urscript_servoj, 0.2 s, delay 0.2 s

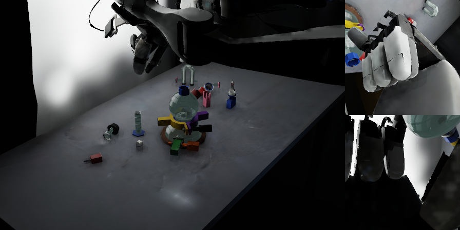R joints -4 -95 69 -84 -89 -39, 520 -139 316, 23 -52 -82, -97 -1 -26, 62, tips 42 117 70, 45 30 77, 27 74 5, 40 74 -9, 51 73 -27. L joints -5 -93 120 144 -73 -35, 548 129 209, -48 19 -86, 22 -92 -33, 31, tips 35 -101 69, 35 -44 71, 12 -75 5, 24 -76 -10, 38 -77 -26. Camera -248 942 737, 56 -66 -51, -76 -65 0
servoj([-0.0613, -1.6540, 1.1974, -1.4737, -1.5462, -0.6795]) # right
rq_move(91) # right
set_thumb([0.042, 0.117, 0.070]) # right
set_index([0.045, 0.030, 0.077]) # right
set_middle([0.027, 0.074, 0.005]) # right
set_ring([0.040, 0.074, -0.009]) # right
set_little([0.051, 0.073, -0.027]) # right
servoj([-0.0837, -1.6186, 2.1019, 2.5213, -1.2718, -0.6103]) # left
rq_move(172) # left
set_thumb([0.035, -0.101, 0.069]) # left
set_index([0.035, -0.044, 0.071]) # left
set_middle([0.012, -0.075, 0.005]) # left
set_ring([0.024, -0.076, -0.010]) # left
set_little([0.038, -0.077, -0.026]) # left

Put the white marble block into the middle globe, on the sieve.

servoj([-0.0299, -1.7604, 1.1198, -1.5413, -1.6111, -0.9542]) # right
rq_move(208) # right
rq_move(155) # left
set_thumb([0.036, -0.101, 0.069]) # left
set_index([0.035, -0.045, 0.071]) # left
